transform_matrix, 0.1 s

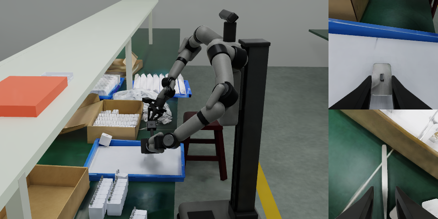R 358 -189 42, 48 28 -83, 49 -87 0, 27. L 382 203 64, 1 -86 -52, -100 -2 0, 25. Camera 483 1800 835, -9 -93 -34, -99 10 0
right matrix: 0.724 0.493 0.483 0.358 0.408 -0.870 0.276 -0.189 0.556 -0.003 -0.831 0.042; gripper: 0.027
left matrix: 0.010 -1.000 0.012 0.382 -0.517 -0.015 -0.856 0.203 0.856 0.002 -0.517 0.064; gripper: 0.025

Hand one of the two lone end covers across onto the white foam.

right matrix: 0.710 0.499 0.496 0.364 0.411 -0.867 0.282 -0.188 0.571 0.003 -0.821 0.046; gripper: 0.028
left matrix: 0.007 -1.000 0.007 0.381 -0.508 -0.010 -0.862 0.199 0.862 0.003 -0.508 0.039; gripper: 0.000
